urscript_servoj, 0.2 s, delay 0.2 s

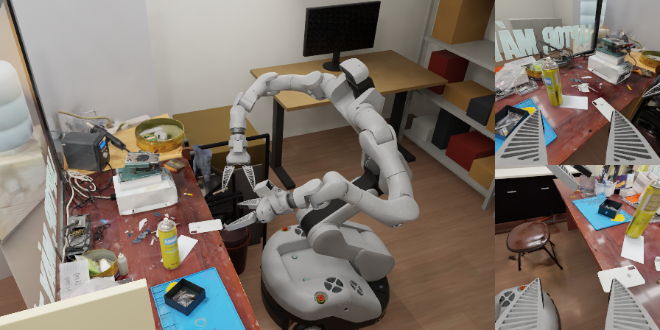R joints 3 -66 -58 -126 55 -47 31, 471 -5 138, 18 68 -71, 97 -25 0, 119. L joints 61 55 -27 -130 -55 62 -23, 554 251 224, 70 -48 -53, -56 -83 0, 119. Base. Camera 841 1422 1275, -23 -79 -56, -96 28 0
servoj([0.0449, -1.1540, -1.0104, -2.2017, 0.9659, -0.8276, 0.5334]) # right
rq_move(3) # right
servoj([1.0586, 0.9531, -0.4759, -2.2616, -0.9520, 1.0751, -0.4076]) # left
rq_move(3) # left
set_base([0.000, 0.000, 0.0000])

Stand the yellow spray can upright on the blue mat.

set_base([0.019, 0.004, -0.0042])
